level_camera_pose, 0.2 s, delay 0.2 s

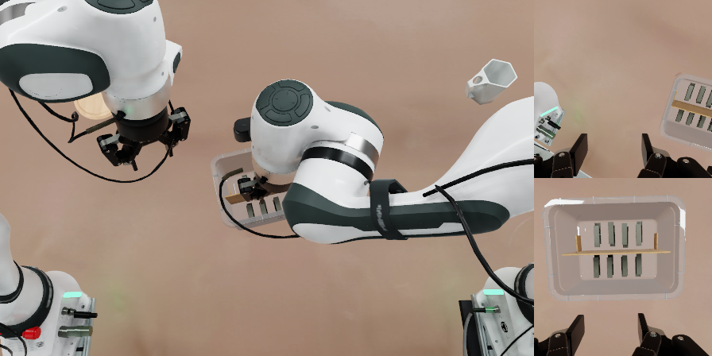R 7 807 276, -1 100 0, 97 1 23, 60. L -207 674 298, -14 99 -7, 87 16 46, 60. Camera 1037, -1 93 36, 100 1 0
R502702319499600500597501523060 L448669324486599493587516546060

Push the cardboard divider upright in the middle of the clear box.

done
